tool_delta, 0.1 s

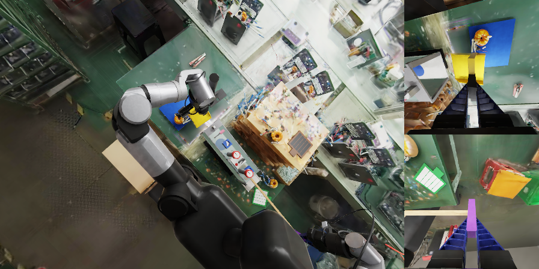R 679 836 -476, -19 96 -22, 63 -5 -77, 18. L 110 836 225, 6 100 -4, -57 7 82, 18. Camera 1058, 15 98 10, 99 -16 0

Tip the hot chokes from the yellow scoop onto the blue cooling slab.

R500500500500500500482 L503496510502502495482
